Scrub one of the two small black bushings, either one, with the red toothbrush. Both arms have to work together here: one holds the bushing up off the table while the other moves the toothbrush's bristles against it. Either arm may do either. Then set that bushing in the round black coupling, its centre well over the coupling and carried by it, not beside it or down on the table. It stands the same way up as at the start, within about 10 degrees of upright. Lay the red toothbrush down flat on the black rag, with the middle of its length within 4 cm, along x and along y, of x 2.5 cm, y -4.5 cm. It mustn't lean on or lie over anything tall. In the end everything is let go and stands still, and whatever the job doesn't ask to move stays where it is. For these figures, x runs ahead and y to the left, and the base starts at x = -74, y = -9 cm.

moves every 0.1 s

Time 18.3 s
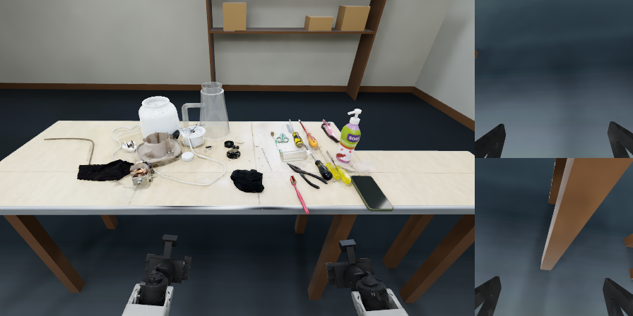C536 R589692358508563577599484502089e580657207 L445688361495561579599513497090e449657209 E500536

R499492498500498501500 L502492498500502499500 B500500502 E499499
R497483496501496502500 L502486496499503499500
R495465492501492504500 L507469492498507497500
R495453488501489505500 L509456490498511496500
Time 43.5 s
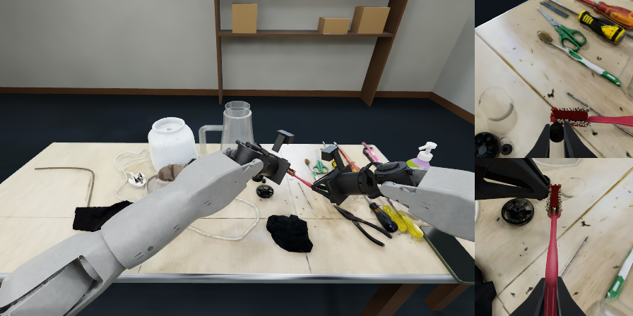C536 R553613374448562559575498566010e654571261 L535610390558560555569500427012e421603294 E500536

R494502502500499501491
R493502504
R491502503
R493502501
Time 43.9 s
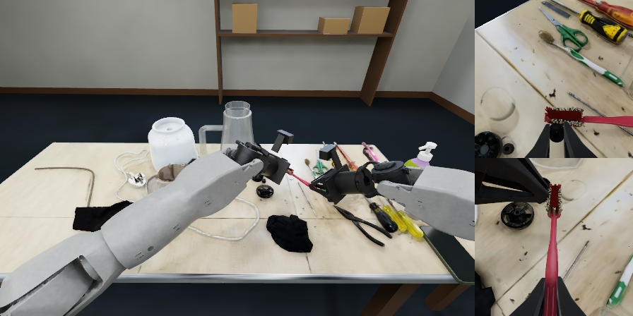C536 R551613375448561560575499567010e653572262 L534611390558560556569501428012e421603294 E500536

R496501499
R498501499
R498501499
R498501499
R498501499
R498501499
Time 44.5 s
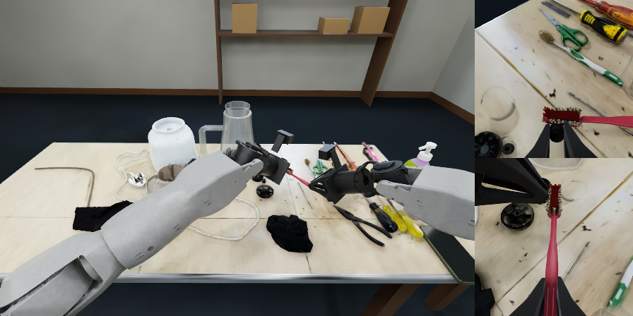C536 R551613375448561559575499567010e653572263 L534611390558560556569501428012e421603294 E500536

R498501499
R499501499
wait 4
R499504499499500498491
R499508499497500497491
R497508497497500497491
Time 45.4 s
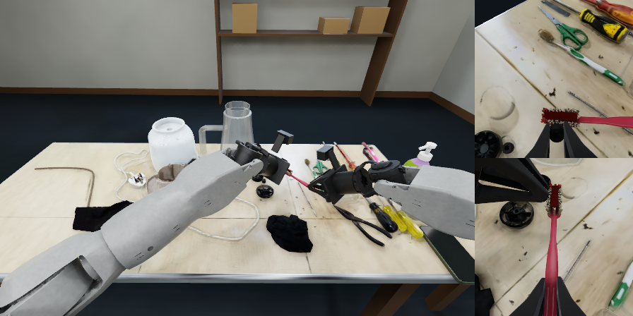C536 R550614375449563558574499567010e652572264 L534611390558560555569501428012e421603294 E500536

R496507496497500497491
R497505497
R498501498
R497500497
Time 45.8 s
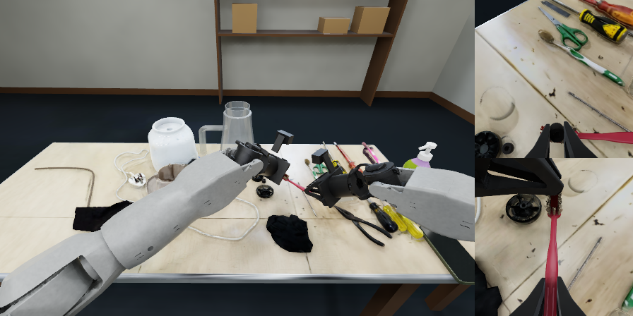C536 R548616373450565556574499567010e651573265 L534611390558560555569501428012e421603294 E500536

R498499498
R500498501
R501497503
R501498503
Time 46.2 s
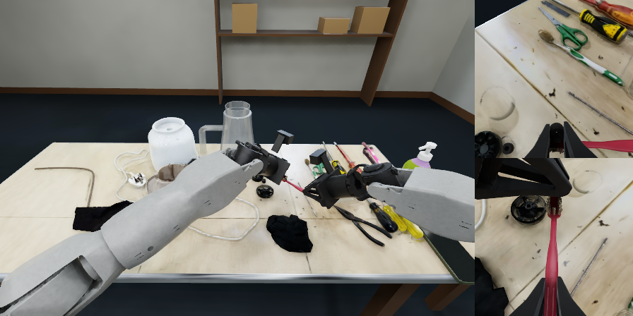C536 R547616372449566556574499568010e651573265 L534611390558560555569501428012e421603294 E500536

R502499503
R503499502
R503499502
R503499502
R504499502
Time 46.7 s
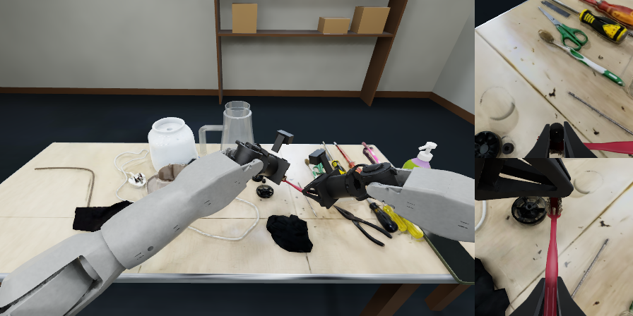C536 R546616372449566556574499568010e651573265 L534611390558560555569501428012e421603294 E500536

R503500501
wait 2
R502499503
R504499504
R505499504
R503496503
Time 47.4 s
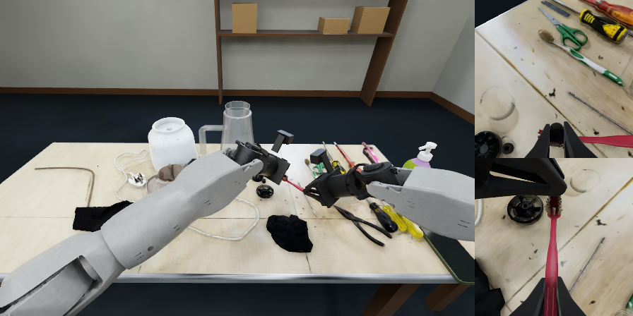C536 R547616373450566556574500567010e651573265 L534611390558560555569501428012e421603294 E500536

R501493502
R501495502
R501496502
R501498501
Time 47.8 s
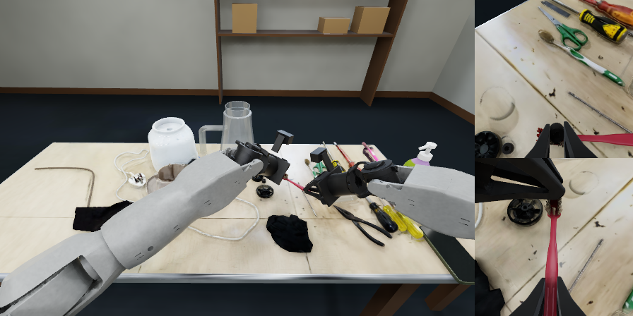C536 R548615374450566556574499567010e651573266 L534611390558560555569501428012e421603294 E500536

R501498501
R501498501
R501498501
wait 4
R499499501501500501491
R498498501502500502491
R496498504
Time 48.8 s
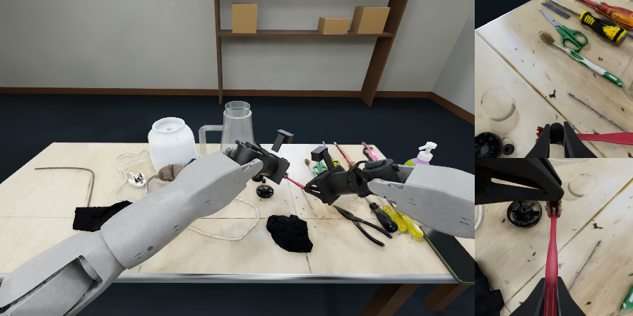C536 R548614374449565556574499567010e651572265 L534610391558559556569500428012e421603294 E500536

R493498506
R498498502
R503499494501500501491
R508500490
